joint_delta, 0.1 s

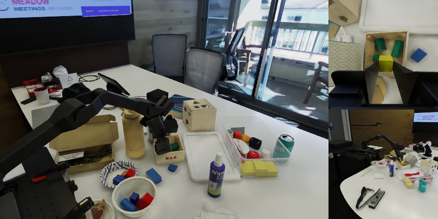R joints 3 160 129 -32 -6 37, 613 45 90, 43 12 -89, -47 -82 -34, 27. Camera 126 -509 638, 59 66 -46, 74 -67 -1

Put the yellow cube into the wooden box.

R507526524502502503494
